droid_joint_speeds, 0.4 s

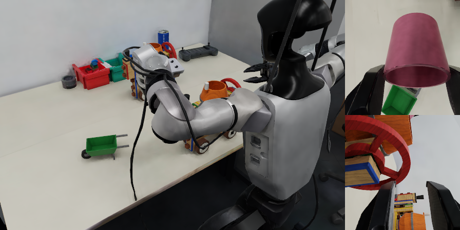R joints -76 -111 96 -22 -21 -52 -39, 203 -104 210, 33 94 -7, 19 0 98, 26. L joints -115 110 -89 -21 -35 18 -71, 262 210 212, 36 -34 -87, -93 0 -38, 47. Camera -325 574 625, 67 -49 -57, -59 -81 0

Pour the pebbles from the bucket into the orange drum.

[0.00, 0.00, 0.00, 0.00, 0.00, 0.00, 0.00, 0.68, 0.38, 0.05, -0.35, 0.20, 1.10, -0.61, 0.12, 0.97]
